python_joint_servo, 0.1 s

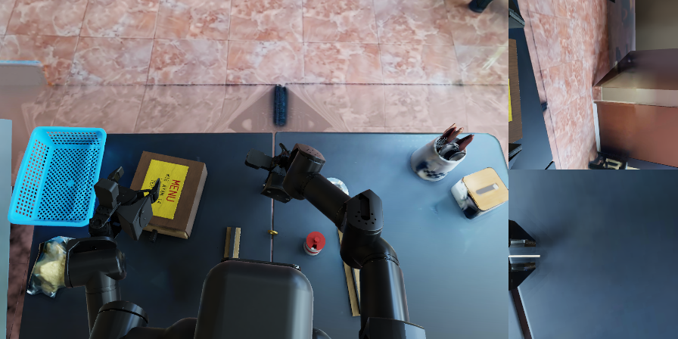R joints -59 -7 91 -45 -29 34 42, 530 -20 16, 6 31 -95, 98 -20 0, 14. L joints 21 13 24 -128 11 37 -29, 458 341 227, 93 -22 -28, -23 -97 0, 105. Camera 40 -1 1257, 40 2 -92, 8 -100 1
right.servo_j([-1.035, -0.122, 1.583, -0.780, -0.502, 0.594, 0.726])
right.gripper.move(0.014)
left.servo_j([0.372, 0.219, 0.410, -2.227, 0.198, 0.638, -0.511])
left.gripper.move(0.105)

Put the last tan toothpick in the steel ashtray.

right.servo_j([-1.035, -0.113, 1.587, -0.763, -0.497, 0.588, 0.731])
right.gripper.move(0.015)
